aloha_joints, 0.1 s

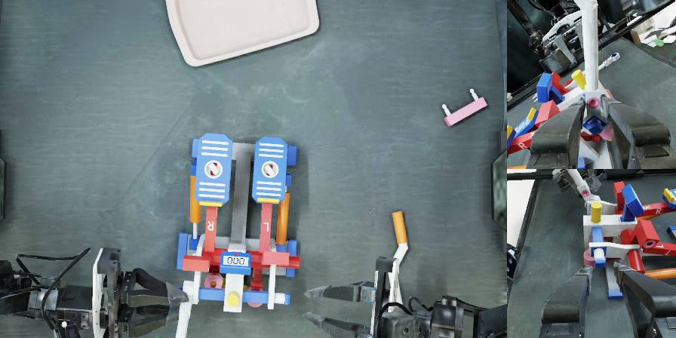R joints 42 3 51 66 -51 -34, -152 -85 121, 9 93 -34, 100 -9 1, 21. L joints -40 19 60 -35 -80 36, -153 92 115, -11 -99 -1, -86 10 -49, 15. Camera 3 6 871, 3 -2 -100, 0 -100 2
[-0.702, 0.327, 1.051, -0.614, -1.402, 0.630, 0.25, 0.740, 0.060, 0.896, 1.155, -0.894, -0.601, 0.35]

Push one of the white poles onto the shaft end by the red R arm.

[-0.677, 0.302, 1.078, -0.576, -1.392, 0.472, 0.00, 0.645, -0.063, 0.897, 1.137, -0.702, -0.809, 0.37]
